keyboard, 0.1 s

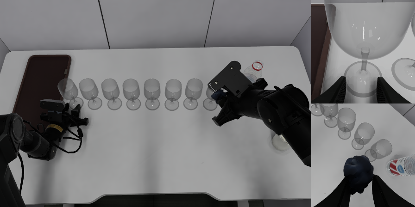R 171 582 320, -18 83 52, 77 -21 60, 24. L -301 849 437, 13 47 87, 99 -2 -14, 36. Camera 866, 0 88 47, 100 0 0

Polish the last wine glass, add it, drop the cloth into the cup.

R> d25 f10 w3 k2 e4 x24 L> a3 r9 s17
